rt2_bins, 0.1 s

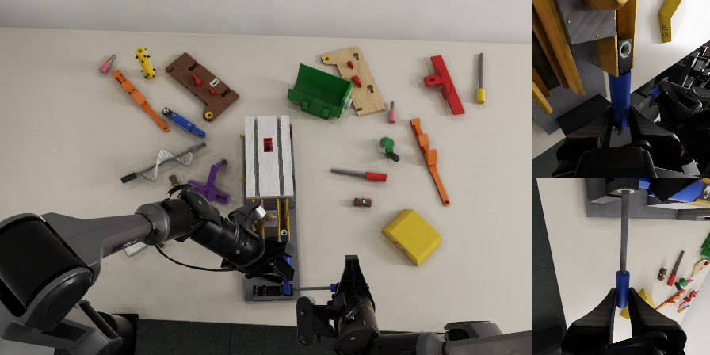R 100 -125 85, 52 -8 -85, 86 8 51, 14. L 120 -5 84, -27 -70 -67, 5 -70 71, 20. Camera -3 12 840, 38 3 -93, 5 -100 -1

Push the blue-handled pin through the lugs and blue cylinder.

0 128 129 128 128 128 128 255 128 128 128 128 128 127 240
